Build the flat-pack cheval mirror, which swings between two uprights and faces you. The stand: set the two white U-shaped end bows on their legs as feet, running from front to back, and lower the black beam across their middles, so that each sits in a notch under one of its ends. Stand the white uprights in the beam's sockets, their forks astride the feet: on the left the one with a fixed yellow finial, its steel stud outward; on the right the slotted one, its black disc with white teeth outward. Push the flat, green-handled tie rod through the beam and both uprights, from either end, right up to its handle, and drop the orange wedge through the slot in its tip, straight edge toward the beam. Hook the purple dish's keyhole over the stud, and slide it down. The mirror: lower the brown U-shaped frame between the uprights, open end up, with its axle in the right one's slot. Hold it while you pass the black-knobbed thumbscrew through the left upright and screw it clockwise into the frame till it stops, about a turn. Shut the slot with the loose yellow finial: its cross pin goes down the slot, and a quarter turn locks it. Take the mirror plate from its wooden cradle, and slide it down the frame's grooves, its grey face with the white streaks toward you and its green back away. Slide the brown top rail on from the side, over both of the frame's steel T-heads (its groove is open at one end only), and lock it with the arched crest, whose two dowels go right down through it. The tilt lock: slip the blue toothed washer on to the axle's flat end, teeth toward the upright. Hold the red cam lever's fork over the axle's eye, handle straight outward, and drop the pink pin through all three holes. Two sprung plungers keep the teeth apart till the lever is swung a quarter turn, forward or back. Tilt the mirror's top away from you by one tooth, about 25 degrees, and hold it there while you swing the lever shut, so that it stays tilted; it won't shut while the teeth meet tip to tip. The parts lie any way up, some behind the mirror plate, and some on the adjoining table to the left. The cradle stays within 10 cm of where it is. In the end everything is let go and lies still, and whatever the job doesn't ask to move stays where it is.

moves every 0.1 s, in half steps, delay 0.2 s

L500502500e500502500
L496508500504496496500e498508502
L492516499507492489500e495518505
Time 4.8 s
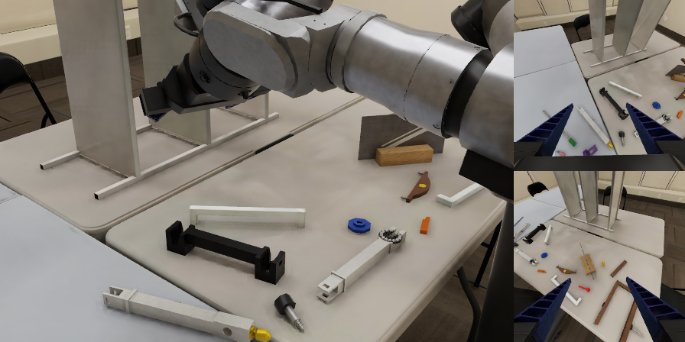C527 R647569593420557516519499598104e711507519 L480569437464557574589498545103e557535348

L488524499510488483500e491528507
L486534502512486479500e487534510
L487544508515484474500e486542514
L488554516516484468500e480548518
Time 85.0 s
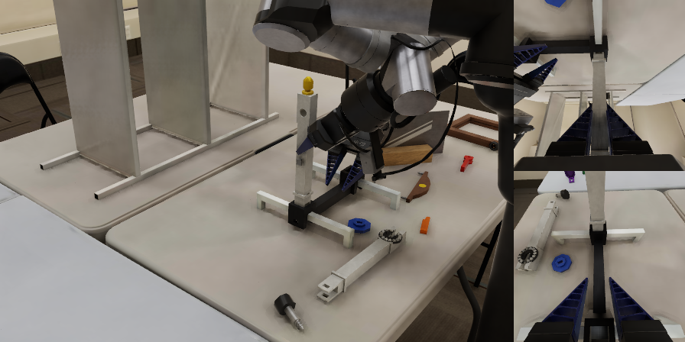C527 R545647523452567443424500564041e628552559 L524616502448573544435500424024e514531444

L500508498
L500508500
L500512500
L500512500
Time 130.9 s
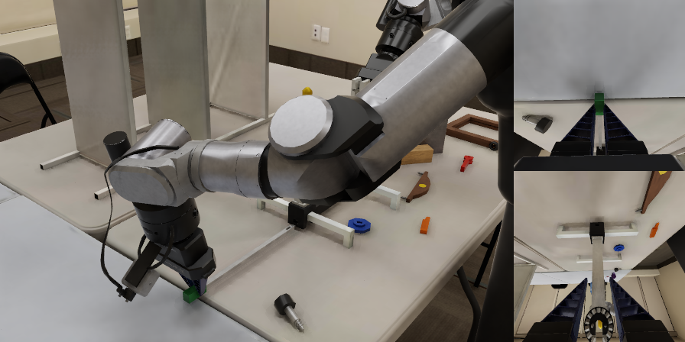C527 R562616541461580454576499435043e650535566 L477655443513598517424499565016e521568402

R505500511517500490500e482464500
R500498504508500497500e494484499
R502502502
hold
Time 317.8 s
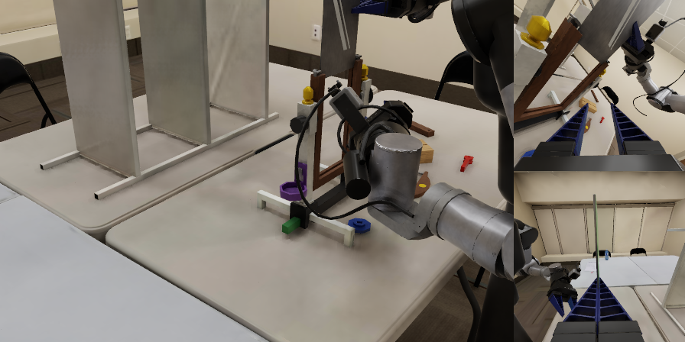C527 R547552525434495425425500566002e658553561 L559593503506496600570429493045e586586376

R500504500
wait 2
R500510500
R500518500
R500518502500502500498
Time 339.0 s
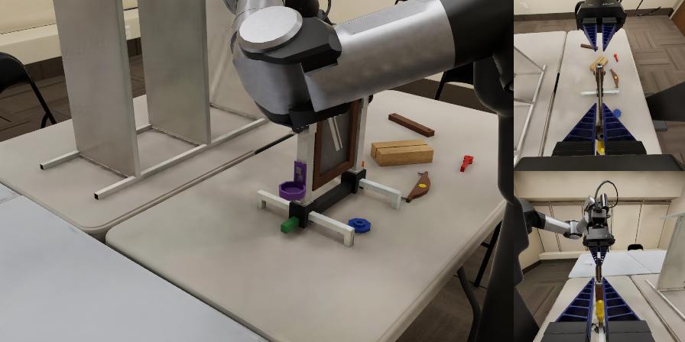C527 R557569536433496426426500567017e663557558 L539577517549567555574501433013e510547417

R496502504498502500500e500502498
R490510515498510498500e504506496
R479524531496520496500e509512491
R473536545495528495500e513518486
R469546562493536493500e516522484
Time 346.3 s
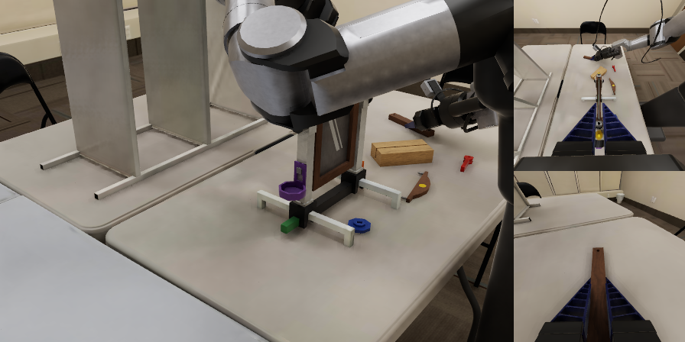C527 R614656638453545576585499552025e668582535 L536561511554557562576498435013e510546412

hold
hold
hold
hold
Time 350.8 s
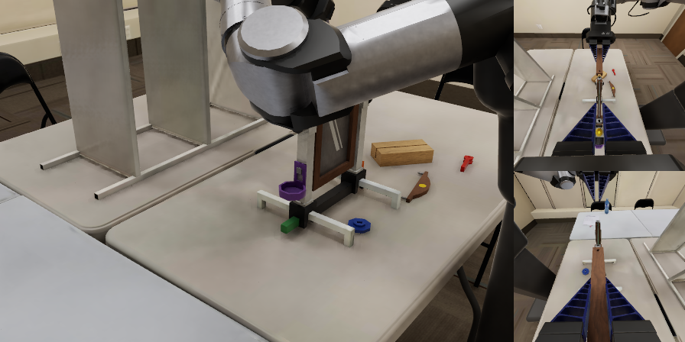C527 R567576549442546433424499565025e666532564 L534559510555555563576498435013e510545410

R498500496
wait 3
R500500498
R500500500
R500500498
R498500496
R495500495
R498500496
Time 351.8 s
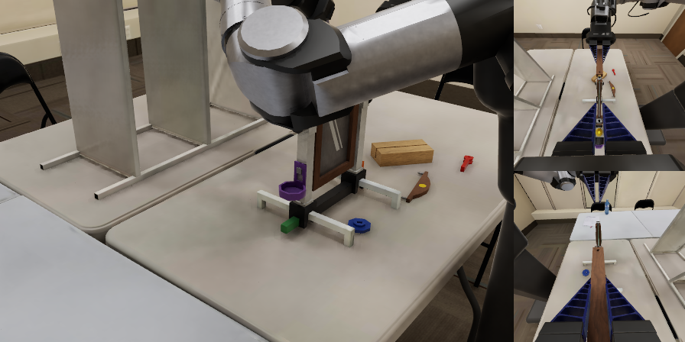C527 R567576548442546433424500565025e665533564 L534559510555555563576498435013e510545410

R498500496
R496502496
R495502495
R498500496
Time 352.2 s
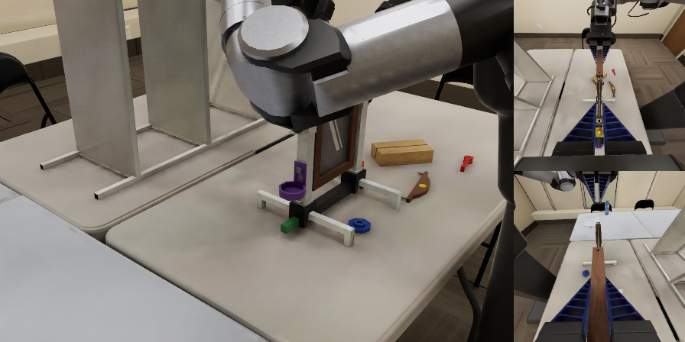C527 R566576547442545433424500565025e665533564 L534559510555555563576498435013e510545410

R498500496
R495500495
R493500493
R495500495
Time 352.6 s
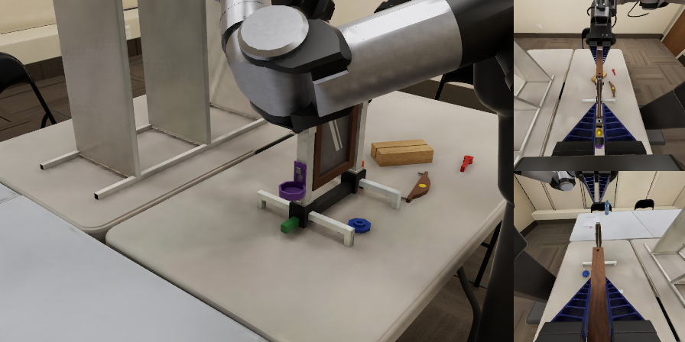C527 R565576546442546433424500565025e665533564 L534559510555555563576498435013e510545410

R498498496
R496498496
R495500495
R495500495
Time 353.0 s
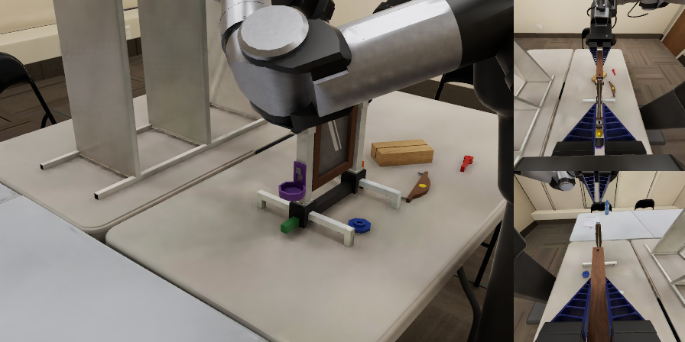C527 R565577545442546433424500565025e665533564 L534559510555555563576498435013e510545410

R498498496
hold
hold
hold
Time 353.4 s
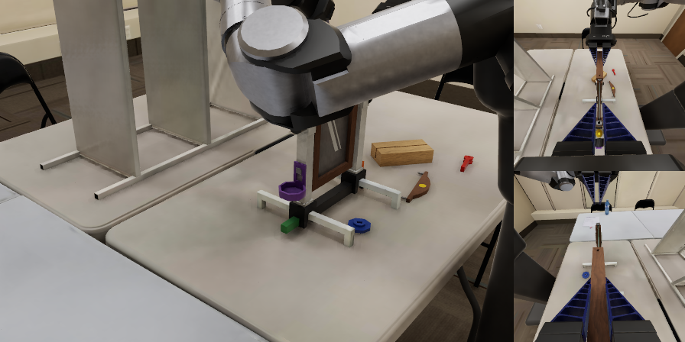C527 R564577545442546433424500565025e664533565 L534559510555555563576498435013e510545410

R493500495
R489500489
R488498485
R488498485
R488500485
R488500485
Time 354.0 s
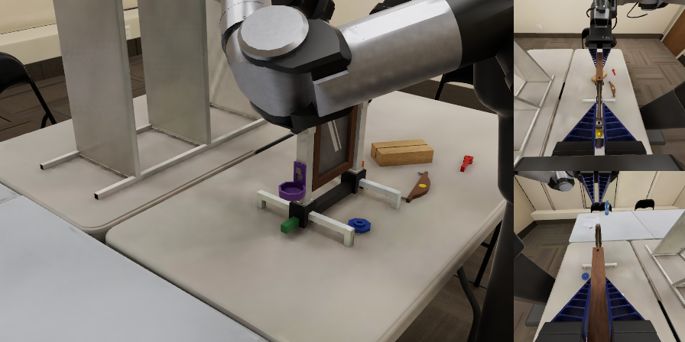C527 R562577543442546433424500566025e664533565 L534559510555555563576498435013e510545410

R488500485
R488498485
R488498487
R488500485
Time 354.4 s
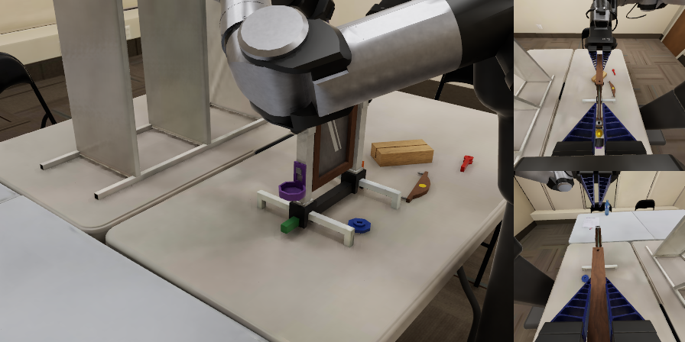C527 R560577540442546433424500566025e663534565 L534559510555555563576498435013e510545410

R488500485
R488498485
R488498485
R488500485
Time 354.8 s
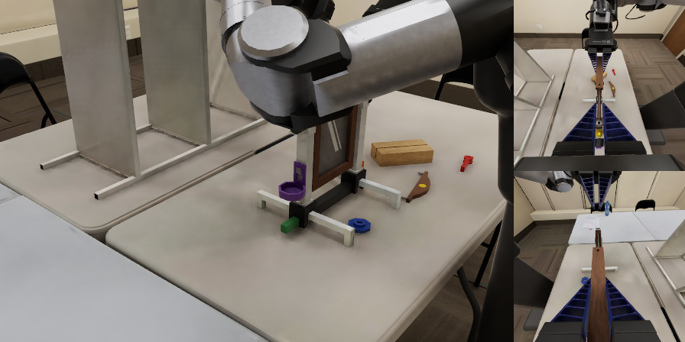C527 R557577537442546433424500566025e661534565 L534559510555555563576498435013e510545410

R488500487
R488500485
R488498485
R488498485
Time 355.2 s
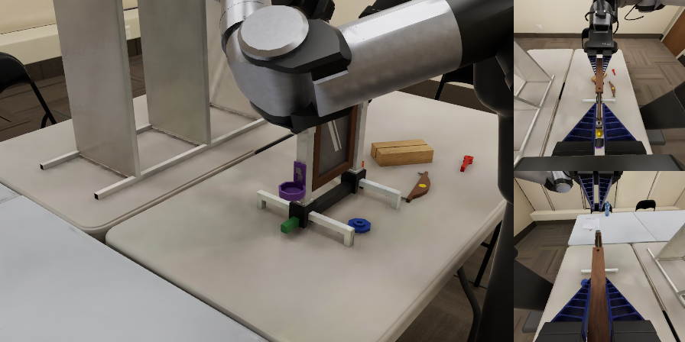C527 R555577535442546433424500565025e660535565 L534559510555555563576498435013e510545410

R488500487
R488500485
R488500485
R488498485
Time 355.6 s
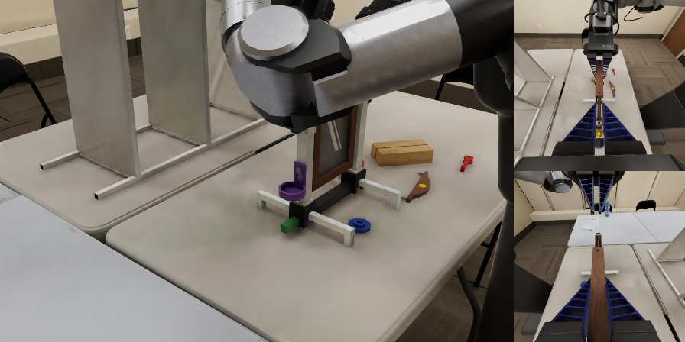C527 R553577532442546433424500566025e658535566 L534559510555555563576498435013e510545410

R488498485
R488498487
R488500485
R486500486
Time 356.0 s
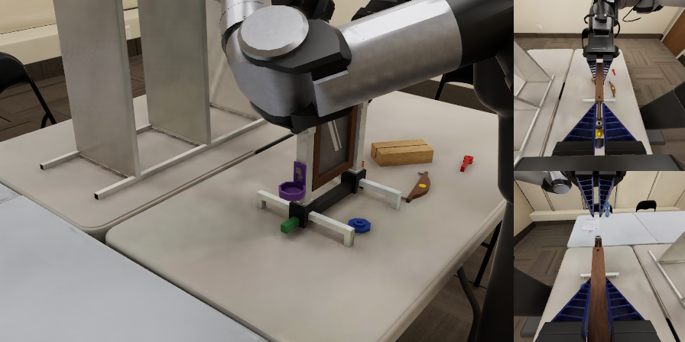C527 R550576529442546433424500565025e656536566 L534559510555555563576498435013e510545410

R488498485
R488498487
R488500485502500500490
R488500485
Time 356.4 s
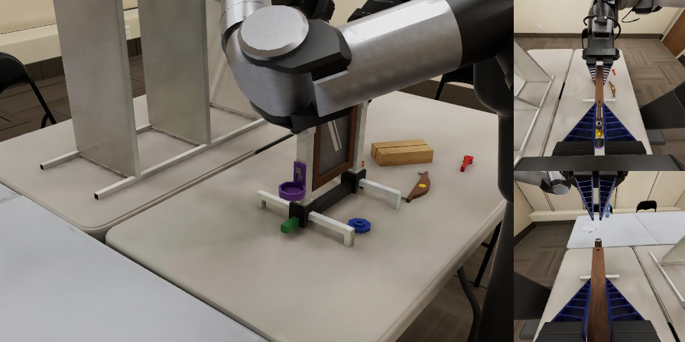C527 R548576526442546433424500565025e654536566 L534559510555555563576498435013e510545410

R488498485
R488498485
R488498485
R488500487
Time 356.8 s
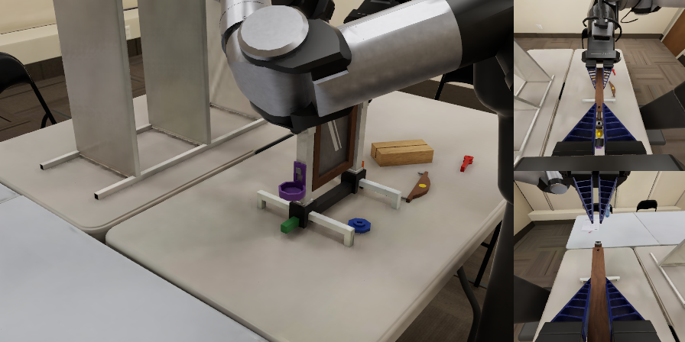C527 R546576523442547433425500566025e652536566 L534559510555555563576498435013e510545410

R491500489
R491498491
R491498491
R493498493
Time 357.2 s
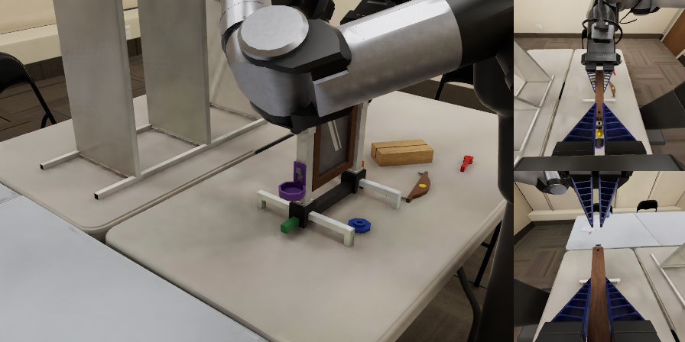C527 R544576521442547433424500566025e650537566 L534559510555555563576498435013e510545410

R495500495
R495500495
R493498493
R493498493
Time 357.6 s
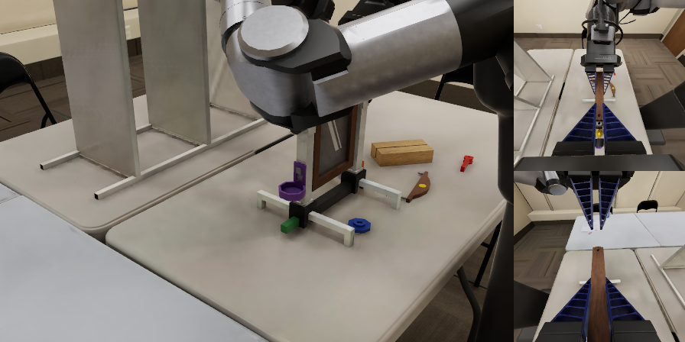C527 R542576520442547433424500566025e649537566 L534559510555555563576498435013e510545410

R495498493
R495500493
R493500495
R493498495
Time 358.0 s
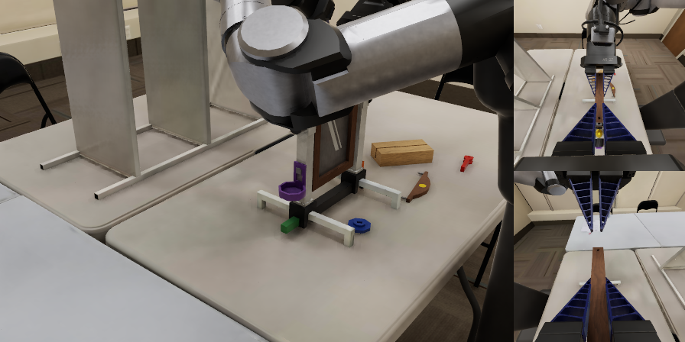C527 R542576519442547433425500566025e648537566 L534559510555555563576498435013e510545410

R493498495
R494498497
R495498495
R493498495
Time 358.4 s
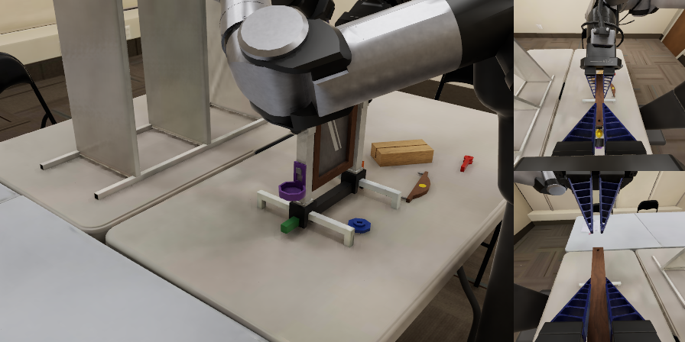C527 R541577517442547433424500565025e647537566 L534559510555555563576498435013e510545410

R493498493
R496498496
hold
hold
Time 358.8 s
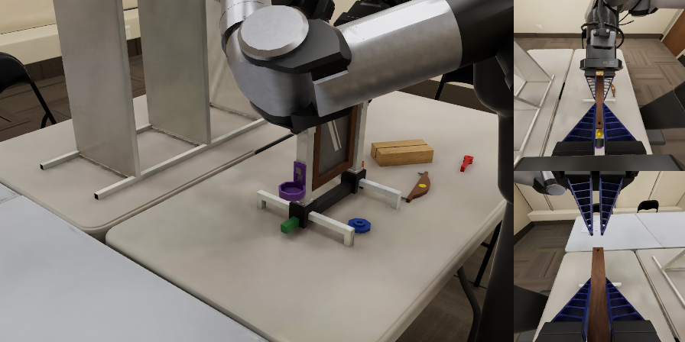C527 R540577517442547433424500565025e646537566 L534559510555555563576498435013e510545410

hold
R498498498500500502515
R498498498500500502515
R500498500500500500512
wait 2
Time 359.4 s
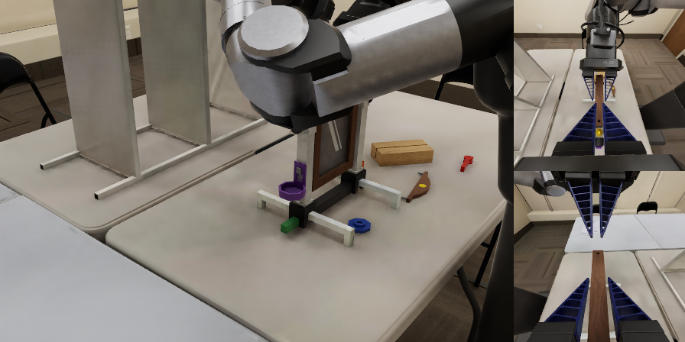C527 R539576516441546433425499566037e646537566 L534559510555555563576498435013e510545410

R502504502
R502504502
R507500507
R511496511
R512496515
R512496513
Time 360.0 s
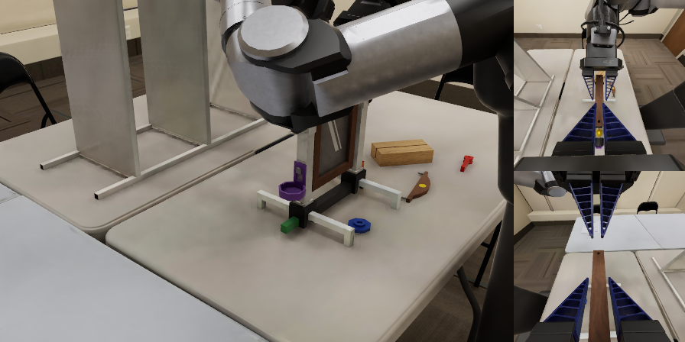C527 R540575517442546433424499565038e646537566 L534559510555555563576498435013e510545410

R510496513
R509498511
R507500511
R507498509
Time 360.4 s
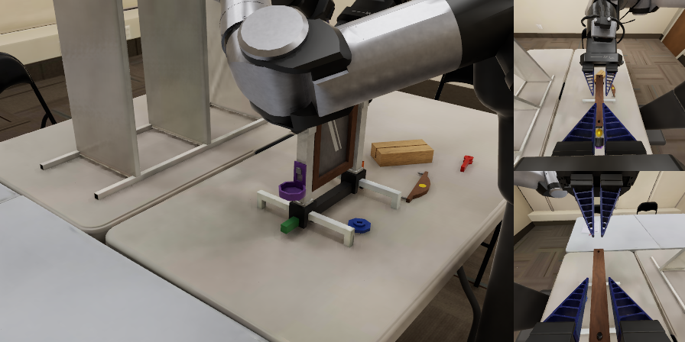C527 R542574519442546433424499565038e648536566 L534559510555555563576498435013e510545410

R507498509
R507500509
R507500509
R507498509
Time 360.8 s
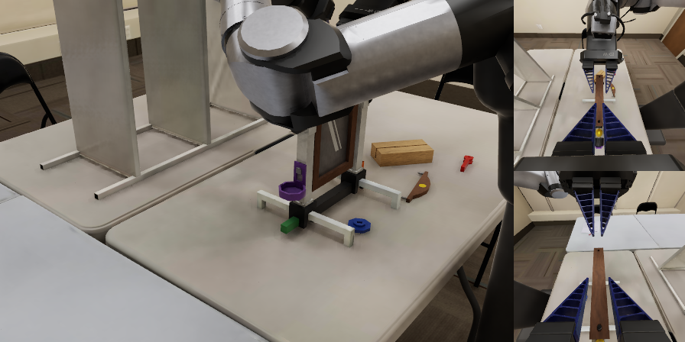C527 R543573520442546433424499565038e649535566 L534559510555555563576498435013e510545410

R505498509
R505500509
R505500509
R507500509
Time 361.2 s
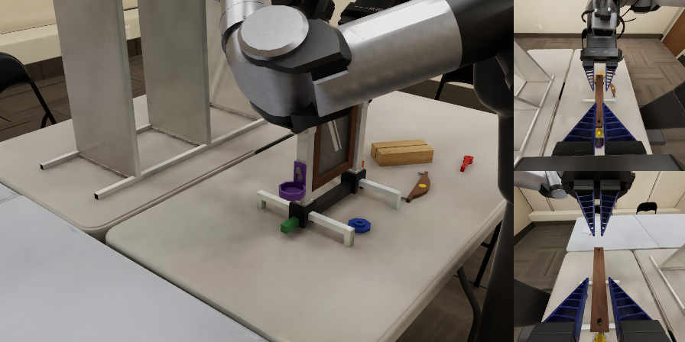C527 R544572521442546433424499565038e650535566 L534559510555555563576498435013e510545410

R507498509
R507498507
R505498507
R505500507
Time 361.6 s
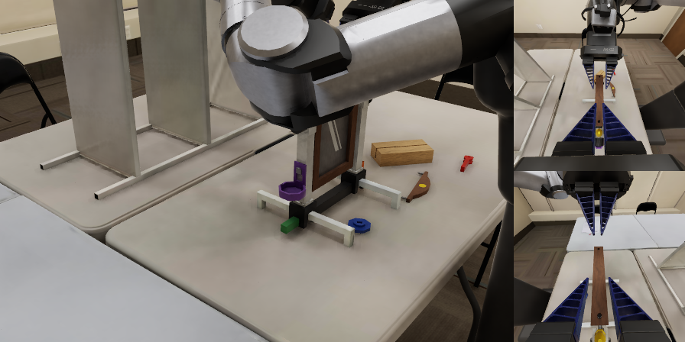C527 R545572522442546433424499565038e651534566 L534559510555555563576498435013e510545410

R503502506
R502504504
R502504504
R502504504
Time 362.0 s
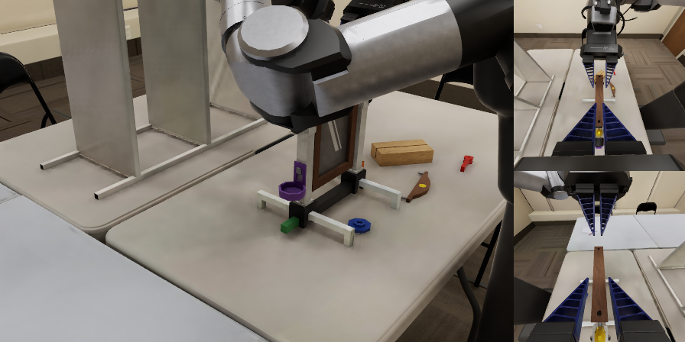C527 R545571523442546433424499565038e652534566 L534559510555555563576498435013e510545410

R502502504
R502502504
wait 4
R519502522510500497500e510482501
R562500567527498487500e536446500
R596492597538496481500e552422494
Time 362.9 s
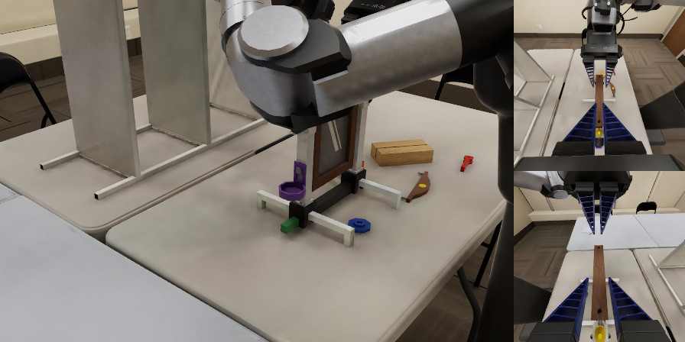C527 R545572523442546433424499565038e652534566 L534559510555555563576498435013e510545410

R580488583530498484500e545438491
R535494538513500492500e518474496
R505500507
hold
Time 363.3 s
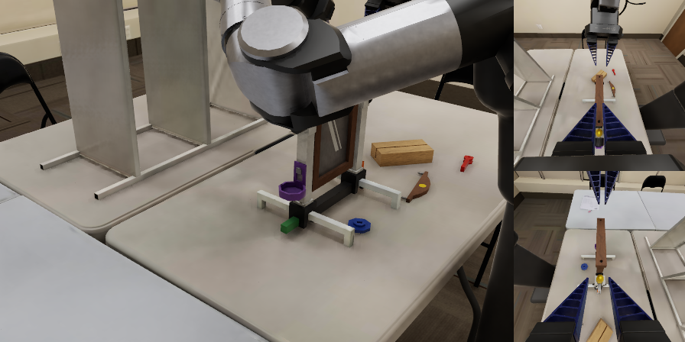C527 R561570539449566444423494564038e661522565 L534559510555555563576498435013e510545410

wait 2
R503524508502500500500e500506500
R513582527505500495500e502524502
R536656546511500491500e506546501
R568714548512498484500e514562498
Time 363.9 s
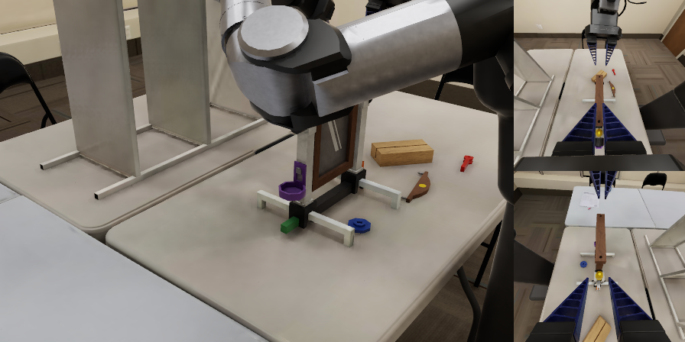C527 R562574541450567446423493563038e662523565 L534559510555555563576498435013e510545410

R609744536514494480500e521572491
R641746516516488478500e531572486
R654718494512484479500e532566482
R639666480508486481500e528552483
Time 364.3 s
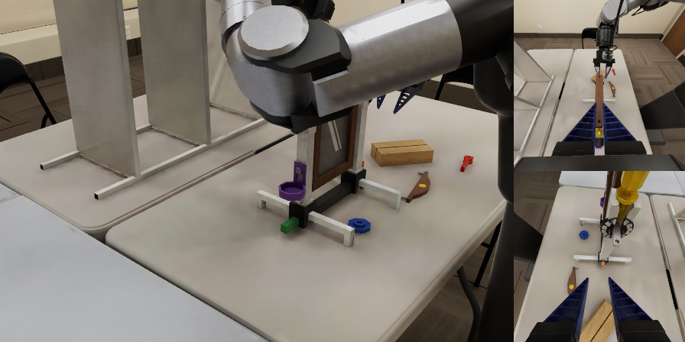C527 R579619550460578452419493558038e665534564 L534559510555555563576498435013e510545410

R592598481505492487500e519530488
R537536490e507512495
R506508499
hold
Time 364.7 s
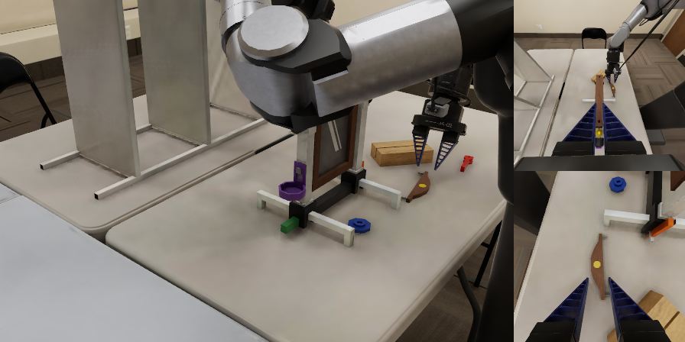C527 R602648548473584454414500550038e670544561 L534559510555555563576498435013e510545410

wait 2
R496506498500500502510
R495512495500498500510
R497514492500498500505
R497514492
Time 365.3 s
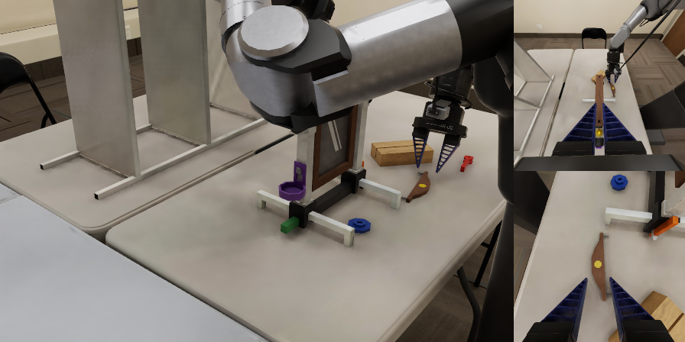C527 R602649547473584454413499550045e670545561 L534559510555555563576498435013e510545410

R497512494
R497512494
R500508496
R500506496
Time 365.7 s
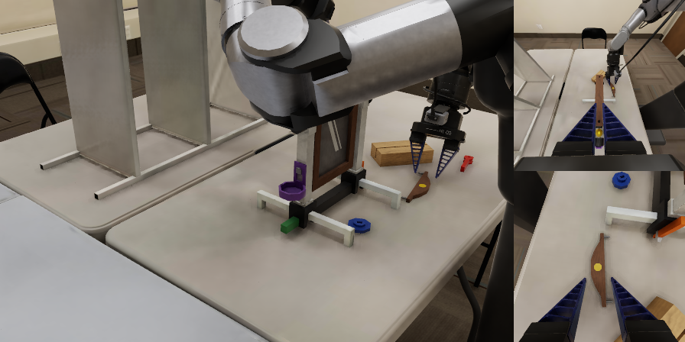C527 R602651546473584453413499549048e669546561 L534559510555555563576498435013e510545410

R500506496
R500508496
R500508496
R500508496
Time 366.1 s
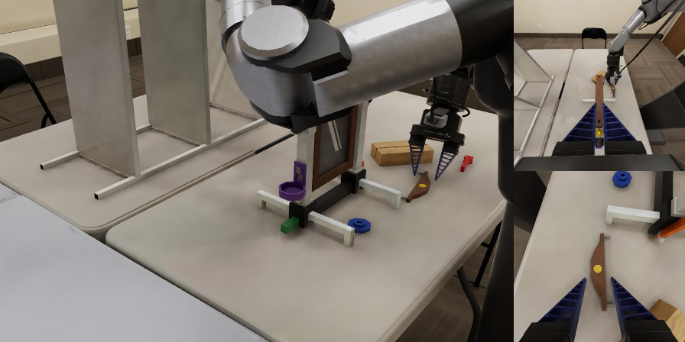C527 R601653545473584453413499549048e668548561 L534559510555555563576498435013e510545410

R498508496
R500506498
R500504496
R500506496
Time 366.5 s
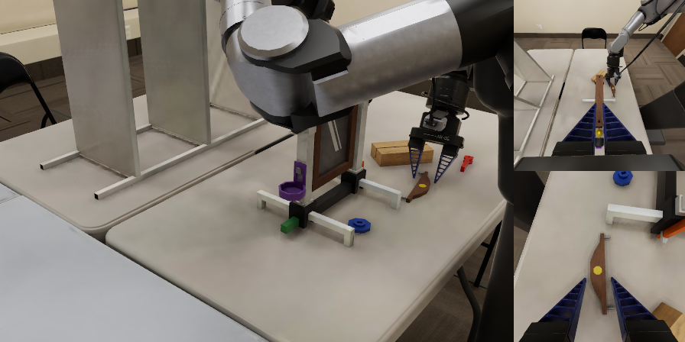C527 R601654545473584453413499549048e668549561 L534559510555555563576498435013e510545410

R499506494
R500508496
R498508496
R500508496
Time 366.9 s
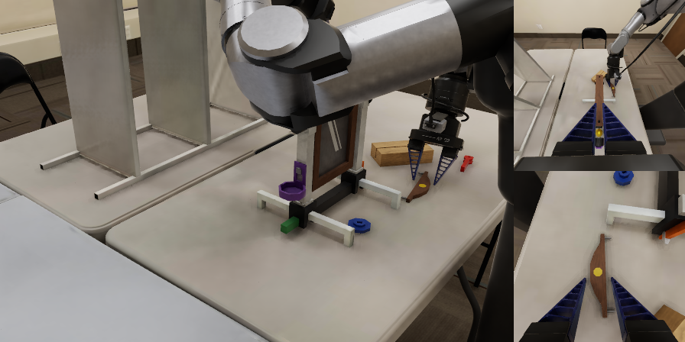C527 R600655544473584453413499549048e667549560 L534559510555555563576498435013e510545410

R500506496
R500504498500500500460
R500502500498500500460
R500500500500500500467
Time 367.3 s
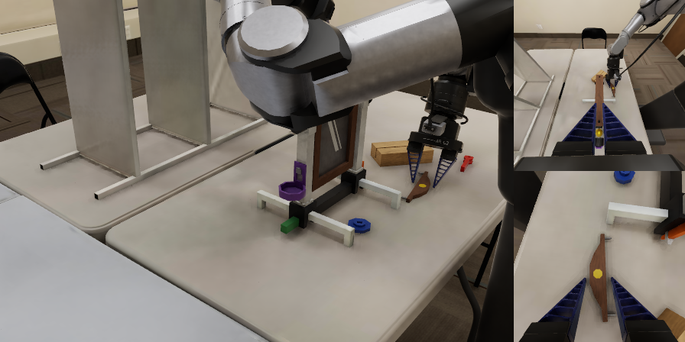C527 R600656543473584454413499549041e667550560 L534559510555555563576498435013e510545410

R502500500500502498471
R502500498500500500472
R502500500500500500471
hold
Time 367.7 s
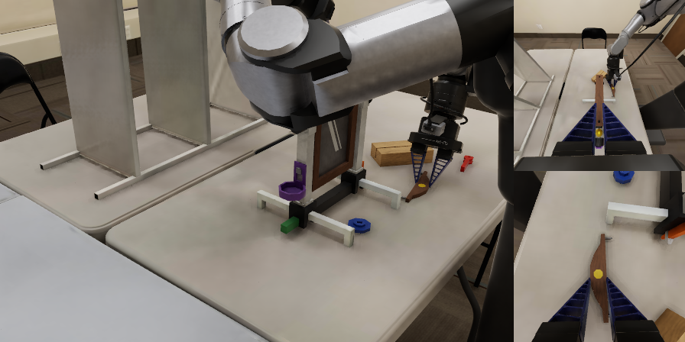C527 R600656543473584453413499549030e667550560 L534559510555555563576498435013e510545410

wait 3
R500474498
R500450498
R496438498
R496438498
R498462498
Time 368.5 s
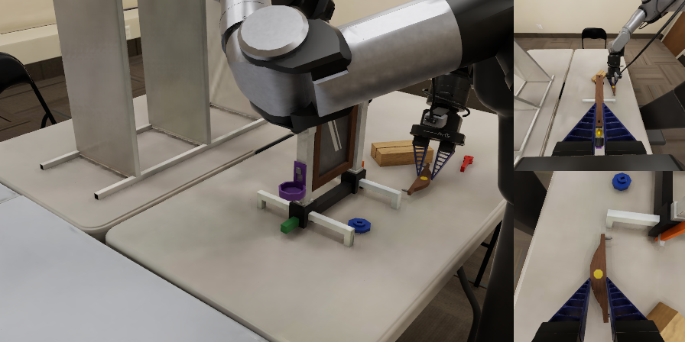C527 R601650543473584454413500550030e668546561 L534559510555555563576498435013e510545410

R498488498
R498498496
hold
hold
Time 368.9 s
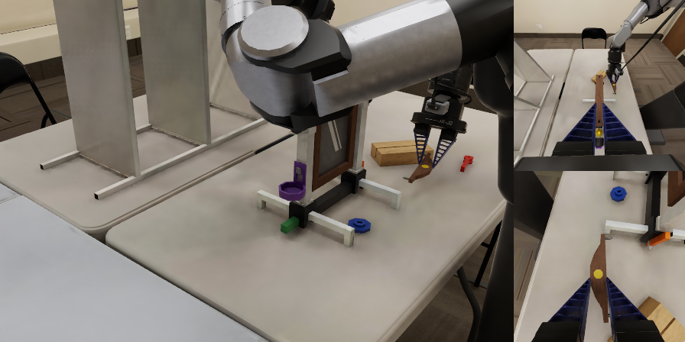C527 R600644544473584454413499550030e670542562 L534559510555555563576498435013e510545410

hold
R486488502496504502490e500502500
R452462518489518513490e506502497
R417428544481536524490e513502494
R398398570478546533490e519502492
R402382588478546537490e521502491
R425388585482540534490e519500492
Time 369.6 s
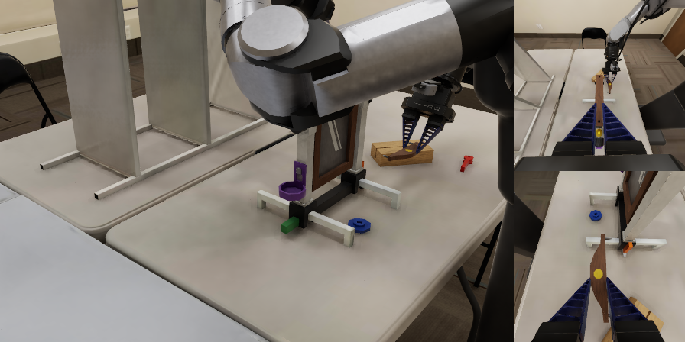C527 R588633548454574451424496565030e672542561 L534559510555555563576498435013e510545410

R457426561490526521490e513498494
R485472530497510508490e506500497
R497494510
hold
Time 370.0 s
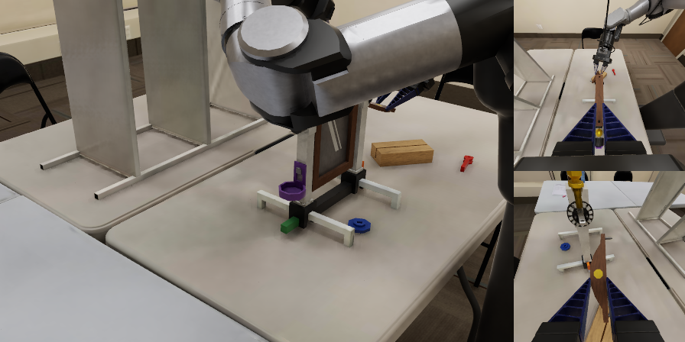C527 R574614562430557457442490581030e675542560 L534559510555555563576498435013e510545410

hold
hold
R479478488493504509490e502506498
R432420466477510529490e503522494
R393352448461516549490e505538487
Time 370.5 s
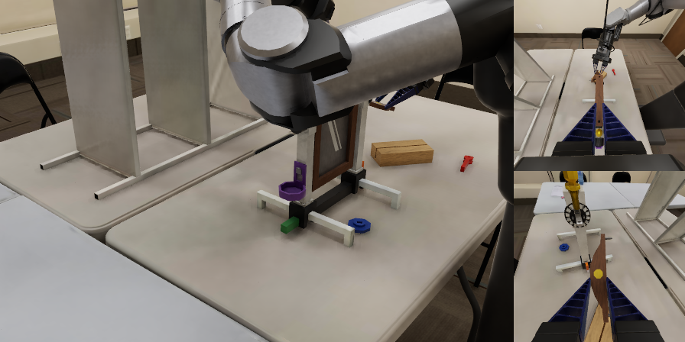C527 R573613562429556457443491582030e675543559 L534559510555555563576498435013e510545410

R394310456454520556490e508546481
R429316476457518549490e512542480
R465374494472512534490e510528485
R490450499489506513490e505512493
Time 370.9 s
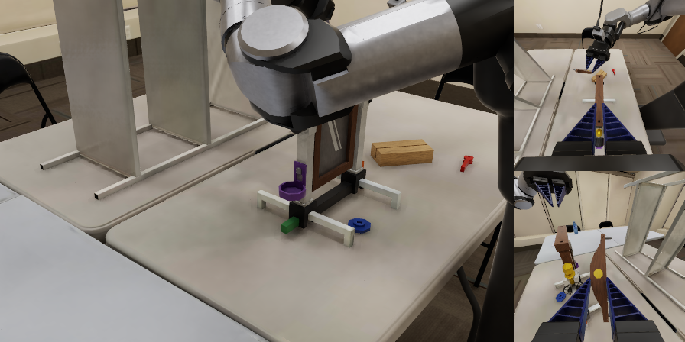C527 R554582554411516457456499590030e676550557 L534559510555555563576498435013e510545410

R498492500
hold
hold
hold
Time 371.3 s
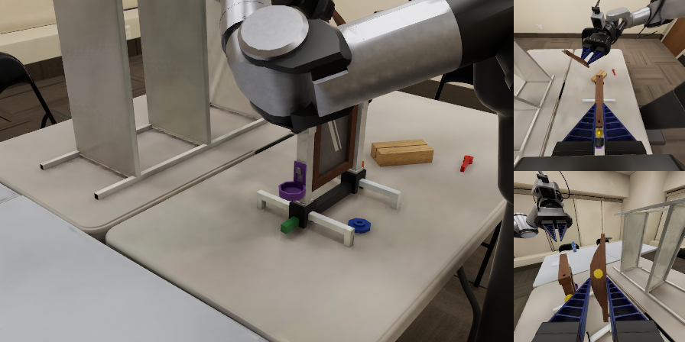C527 R551571553409503460460502591030e677553555 L534559510555555563576498435013e510545410

L500502500498498500500e500500500
L500502504496496498500e500498502
L503502510494494497500e499498508
L506504517491490493500e500498514
L507504521489486491500e498498518
L507504525485482490500e499496522
